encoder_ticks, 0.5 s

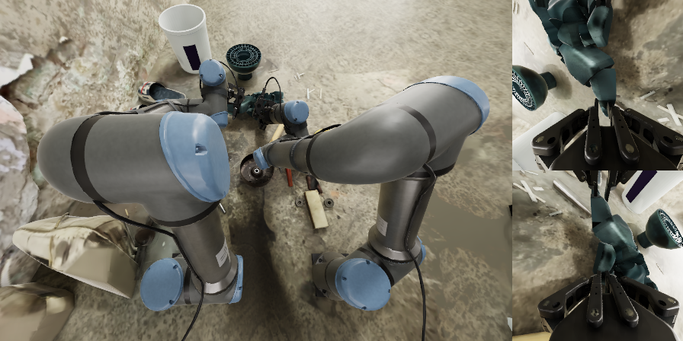R joints -59 -124 -113 10 94 -47, 663 4 60, 54 41 -73, 84 -31 45, 9. L joints -88 -116 -104 -24 91 109, 699 163 103, 44 4 -90, -86 30 -41, 18. Camera 77 14 769, 40 0 -92, 0 -100 0
1374,637,762,2160,3122,1517,9,1051,727,866,1777,3086,3287,18

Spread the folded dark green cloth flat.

1398,685,723,2125,3088,1420,0,1057,756,841,1739,3076,3233,0
